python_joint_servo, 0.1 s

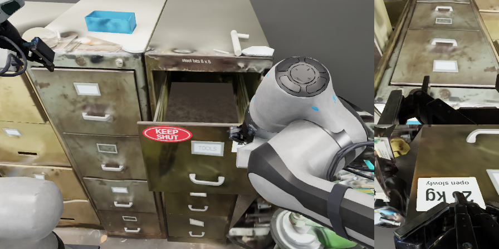R joints 11 -53 51 -164 23 141 39, 270 -109 1356, 48 -1 -88, 1 100 -1, 0. L joints 5 -63 6 -158 1 125 7, 350 448 1511, 49 -1 -87, -3 100 -3, 88. Camera -192 37 1828, 74 3 -67, 4 -100 0
right.servo_j([0.199, -0.930, 0.898, -2.861, 0.409, 2.460, 0.682])
right.gripper.move(0.000)
left.servo_j([0.085, -1.092, 0.112, -2.760, 0.011, 2.183, 0.122])
left.gripper.move(0.088)

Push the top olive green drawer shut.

right.servo_j([0.106, -0.885, 0.933, -2.851, 0.400, 2.567, 0.661])
